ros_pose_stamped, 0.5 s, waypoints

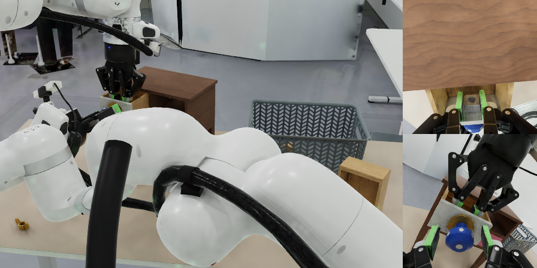R 558 199 204, 93 -37 0, -33 -82 47, 59. L 603 179 205, -11 3 -99, -37 -93 1, 22. Camera -410 -157 671, 88 12 -46, 13 -99 0
right_pose: {position: {x: 0.5575, y: 0.1990, z: 0.2043}, orientation: {x: 0.706, y: 0.039, z: 0.641, w: 0.299}}
right_gripper: {position: 0.0587}
left_pose: {position: {x: 0.6028, y: 0.1792, z: 0.2054}, orientation: {x: -0.981, y: 0.186, z: 0.055, w: 0.007}}
left_gripper: {position: 0.0222}

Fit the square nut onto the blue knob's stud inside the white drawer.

right_pose: {position: {x: 0.5568, y: 0.2013, z: 0.2014}, orientation: {x: 0.597, y: 0.369, z: 0.413, w: 0.580}}
right_gripper: {position: 0.0580}
left_pose: {position: {x: 0.6039, y: 0.1791, z: 0.2051}, orientation: {x: -0.981, y: 0.186, z: 0.055, w: 0.007}}
left_gripper: {position: 0.0003}
